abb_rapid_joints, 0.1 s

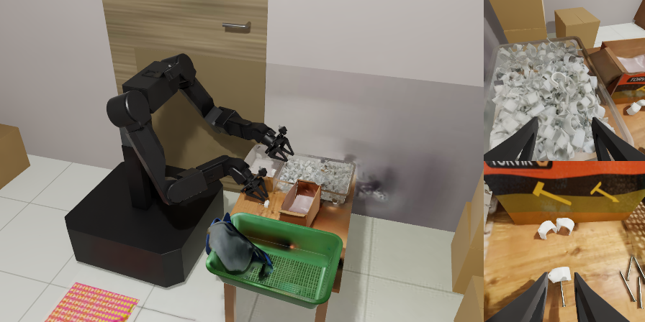R joints -26 3 57 -81 -15 -63 49, 492 -31 45, 76 -11 -64, -14 -99 0, 28. L joints 23 -24 -32 97 27 20 -43, 540 162 142, 86 -19 -47, -21 -98 0, 56. Camera 911 -1466 1249, -28 78 -56, 94 34 0
T_ROB_R: MoveAbsJ [-26.1,2.5,57.1,-81.2,-15.1,-63.2,48.7], vmax, fine, tool0;
T_ROB_R: g_MoveTo 28.4;
T_ROB_L: MoveAbsJ [22.5,-23.6,-31.7,97.2,26.8,20.0,-43.0], vmax, fine, tool0;
T_ROB_L: g_MoveTo 56.0;

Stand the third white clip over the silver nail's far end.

T_ROB_R: MoveAbsJ [-30.6,3.5,56.7,-80.7,-17.4,-60.7,53.4], vmax, fine, tool0;
T_ROB_R: g_MoveTo 8.2;
T_ROB_L: g_MoveTo 56.3;
